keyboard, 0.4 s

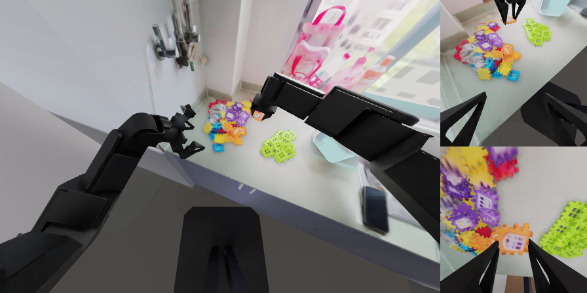R 185 433 422, -8 99 7, 89 11 -45, 47. L -83 369 253, 63 70 33, 46 1 -89, 99. Base. Camera 531, 1 86 51, 100 -1 0

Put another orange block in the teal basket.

R> d108 r34 s23 i6 q11 l2 x7
